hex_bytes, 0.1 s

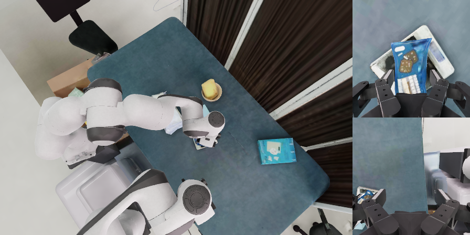R 42 874 -42, -2 100 1, -85 -1 -52, 85. L 158 1155 233, 0 100 0, -95 0 31, 62. Camera 1189, 0 96 28, 100 0 0

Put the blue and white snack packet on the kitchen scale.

800800800800800800001800800800800800800000
